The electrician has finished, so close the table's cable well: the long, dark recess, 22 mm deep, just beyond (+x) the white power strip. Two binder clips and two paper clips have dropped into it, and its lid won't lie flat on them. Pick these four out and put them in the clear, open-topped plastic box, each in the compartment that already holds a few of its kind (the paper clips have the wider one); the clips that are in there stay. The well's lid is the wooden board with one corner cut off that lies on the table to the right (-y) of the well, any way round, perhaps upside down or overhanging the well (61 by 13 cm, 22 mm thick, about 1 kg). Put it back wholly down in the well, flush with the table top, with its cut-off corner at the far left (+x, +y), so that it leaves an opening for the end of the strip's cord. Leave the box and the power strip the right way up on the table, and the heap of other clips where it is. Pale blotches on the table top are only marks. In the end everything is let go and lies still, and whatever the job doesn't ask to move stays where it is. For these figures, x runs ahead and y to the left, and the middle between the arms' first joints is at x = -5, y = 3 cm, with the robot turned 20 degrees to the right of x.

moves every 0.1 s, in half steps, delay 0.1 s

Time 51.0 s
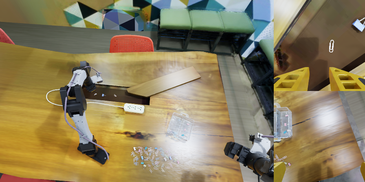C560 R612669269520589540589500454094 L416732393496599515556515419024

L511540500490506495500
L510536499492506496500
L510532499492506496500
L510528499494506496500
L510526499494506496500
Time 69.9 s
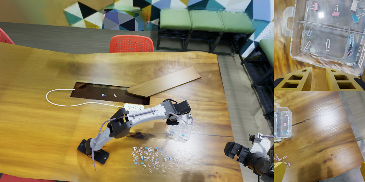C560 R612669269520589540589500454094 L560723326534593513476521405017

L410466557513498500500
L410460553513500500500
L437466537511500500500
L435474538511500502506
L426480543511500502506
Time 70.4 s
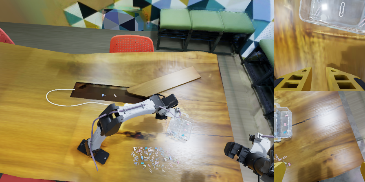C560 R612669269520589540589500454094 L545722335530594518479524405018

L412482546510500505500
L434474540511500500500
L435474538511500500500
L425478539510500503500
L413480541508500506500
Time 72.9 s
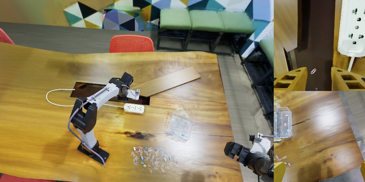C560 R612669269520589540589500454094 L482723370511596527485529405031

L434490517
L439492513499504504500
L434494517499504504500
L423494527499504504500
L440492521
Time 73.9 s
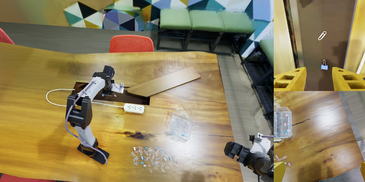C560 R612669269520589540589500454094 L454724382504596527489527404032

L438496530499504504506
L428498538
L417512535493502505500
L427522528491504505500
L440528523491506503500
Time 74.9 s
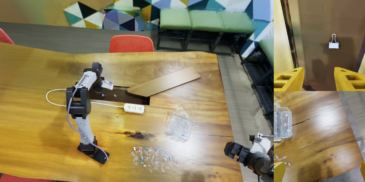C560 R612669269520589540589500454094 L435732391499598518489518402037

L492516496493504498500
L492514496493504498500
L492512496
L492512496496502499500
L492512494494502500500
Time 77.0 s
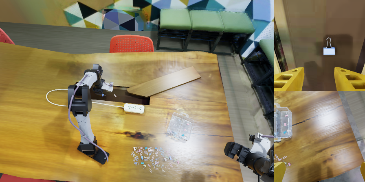C560 R612669269520589540589500454094 L434738390500599512487512402037

hold
L500496500
L498496501
L498496501
L499496503
L501496502
L501496502
L501496502
L501496502
L501496502
L500502500498498501500
L500508500498496501500
L500514500496494501500
L499516498496494501500
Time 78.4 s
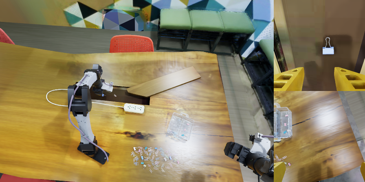C560 R612669269520589540589500454094 L434738390500599512487511402037

L499522498496492501500
L499524496494490502500
L497530492492490501500
L498526494494490500500
L498524494494492502500
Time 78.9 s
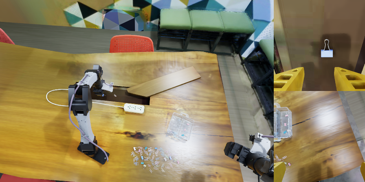C560 R612669269520589540589500454094 L434741390500600509489509401037

L498524494494490502500
L498528494494490502500
L498526494494492502500
L498526494494492502500
L498526494494492502500
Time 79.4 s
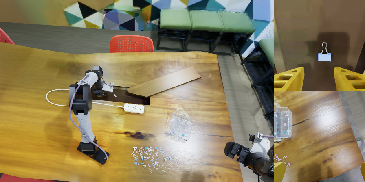C560 R612669269520589540589500454094 L434743389500600507492507401037

L497530492492492503500
L496526495494494502500
L496524495494494502500
L498524494494496502500
L497528492494496502500
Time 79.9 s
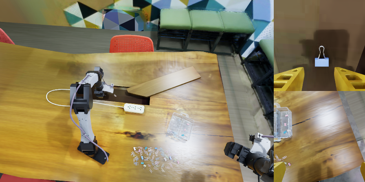C560 R612669269520589540589500454094 L434746388500600504493504400037

L498524494494496502500
L497524492494496502500
L499526492494496502500
L499528490492496503500
L499526492494496502500
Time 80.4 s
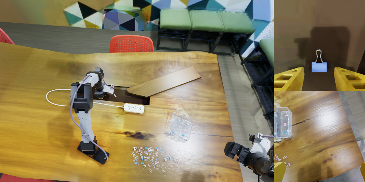C560 R612669269520589540589500454094 L434749387500600501493501400037

L497526491494496502500
L497526491494496502500
L498530488492496503500
L499530490492496503500
L499530490492496503500
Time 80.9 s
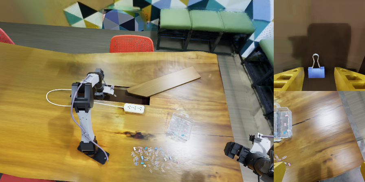C560 R612669269520589540589500454094 L434751386500600499493499400037

L500500500500500500500
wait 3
L501500502
L501498502
L501498502500500500462
L501498504502500499462
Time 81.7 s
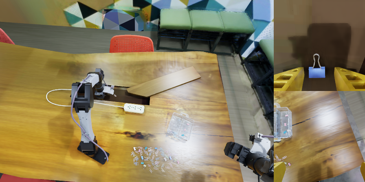C560 R612669269520589540589500454094 L434750387500600500493500400027

L501500502502500499483
L500500500500500500483
L499500498500500500483
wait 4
L500454506513500500490
L501410515525500500490
L505368521536500500490
L510348522542500500490
L540372499537502498490
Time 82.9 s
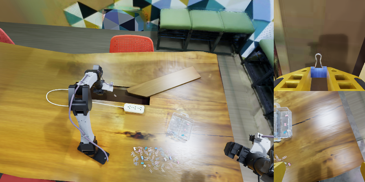C560 R612669269520589540589500454094 L434737390500599513493513401018

L569402478530504496490
L590450460517504494490
L592480453511502494490
L583498452504500494490
L553502463
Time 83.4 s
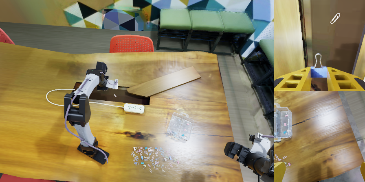C560 R612669269520589540589500454094 L448721387505595530488531406018

L552498467502496495490
L557496463504496494490
L573496455504498494490
L554496466505498496490
L550496468505496496490
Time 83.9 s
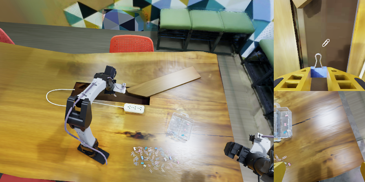C560 R612669269520589540589500454094 L462721381509595531486532406018

L554498462503496497490
L571500454502498495490
L550498468504496494490
L546498467504496494490
L553498463502496495490
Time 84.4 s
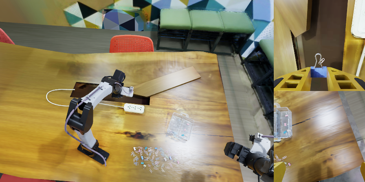C560 R612669269520589540589500454094 L474721375514594532485534407018

L571498454502500495490
L550498468503496497490
L546498469505494496490
L552498467504494494490
L567500455504498492490
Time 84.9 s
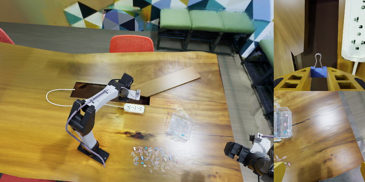C560 R612669269520589540589500454094 L487721369518593533484536408018

L546500467502496495490
L544502468501496496490
L551502465502496495490
L570502458502500493490
L549504470
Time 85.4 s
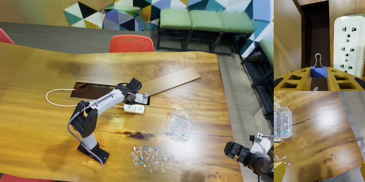C560 R612669269520589540589500454094 L501720362524591533482538409018

L548506475501496496490
L559506475501496496490
L577506467500498494490
L561502481502496493490
L560498483502496493490
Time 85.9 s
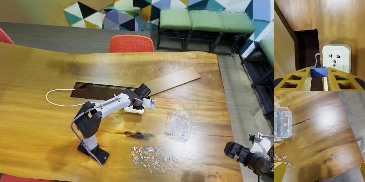C560 R612669269520589540589500454094 L513721354528591531480537409018

L567498481502496493490
L583498471501500491490
L560500479502498493490
L559500481502496493490
L569498478501498491490
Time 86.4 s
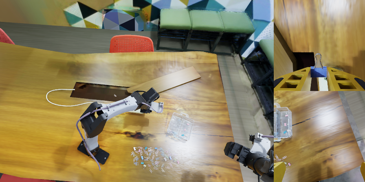C560 R612669269520589540589500454094 L525721348533590529479537410018

L584500468501500491490
L562500476500498494490
L562500478500498494490
L569500478499498492490
L584502467499500490490
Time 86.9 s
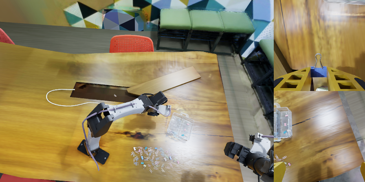C560 R612669269520589540589500454094 L538721343538588528478538410018

L560504473498498494490
L562504472497498492490
L570500471497500491490
L582502463497502491490
L561506468496500495490
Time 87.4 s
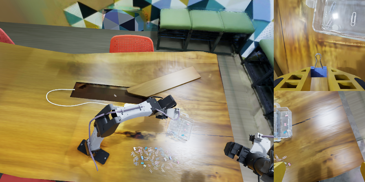C560 R612669269520589540589500454094 L551721337544586526477538410018

L560508466494500496490
L567506466494502494490
L581506459493504492490
L559510462494502496490
L559514462492502496490
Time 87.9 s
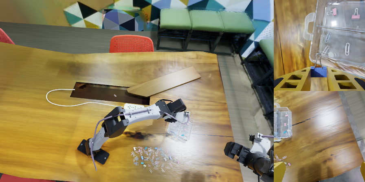C560 R612669269520589540589500454094 L565720331549585522475537411018

L565512462492502496490
L580514457491502493490
L576536452489504498490
L564552454488504502490
L551560463489502506490
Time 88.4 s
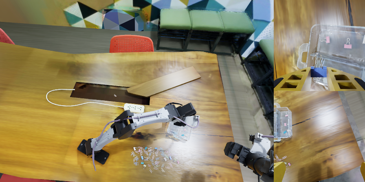C560 R612669269520589540589500454094 L579723324552584516473534410018

L531544474493500505490
L517538483495498504490
L508534487497498503490
L506538487498498505490
L504544488496498508490
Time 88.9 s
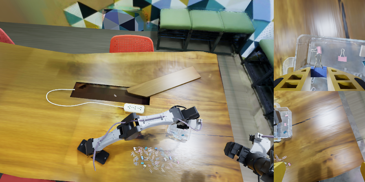C560 R612669269520589540589500454094 L583730322549586513471530409018

L504544488496498508490
L502538489498498505490
L504530488
L504530488498498505490
L500538487496498508490
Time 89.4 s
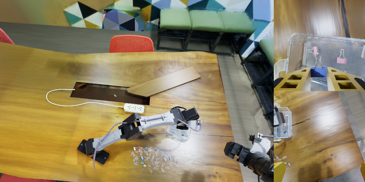C560 R612669269520589540589500454094 L583734322547587512470529409018

L500538487498498505490
L502528487
L502522487
L497524486
L497524486
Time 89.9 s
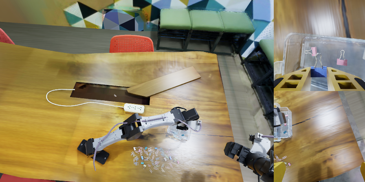C560 R612669269520589540589500454094 L583736322547588512470528409018

L497524486
L497524486
L497524486
L497524486
L497524486
L497524486
L497524486
L497524486
L497524486
L497524486
L496520489
L497520492
L497518492
L498518494
L497518492
L498518494
L498518494
L498518494
L497518492
L497518492
L497518492
L497524492498498505490
L495530493498498507490
L495534493498498507490
